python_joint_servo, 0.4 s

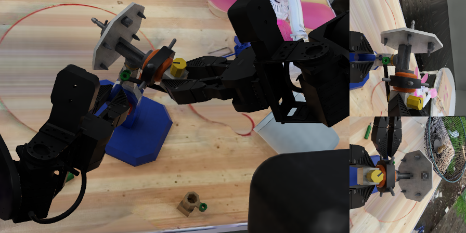R joints -51 -43 42 -128 -117 64 -56, 422 -9 228, 48 50 -72, 71 -70 0, 30. L joints 68 113 35 -141 83 -6 41, 427 87 176, 74 -44 -50, -51 -86 -1, 14. Camera 4 201 850, 48 -26 -84, -16 -96 21
right.servo_j([-0.897, -0.748, 0.738, -2.230, -2.039, 1.121, -0.980])
right.gripper.move(0.030)
left.servo_j([1.180, 1.964, 0.614, -2.467, 1.445, -0.111, 0.711])
left.gripper.move(0.014)

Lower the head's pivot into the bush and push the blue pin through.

right.servo_j([-0.899, -0.746, 0.744, -2.226, -2.044, 1.123, -0.986])
right.gripper.move(0.018)
left.servo_j([1.199, 2.026, 0.647, -2.424, 1.486, -0.137, 0.715])
left.gripper.move(0.000)
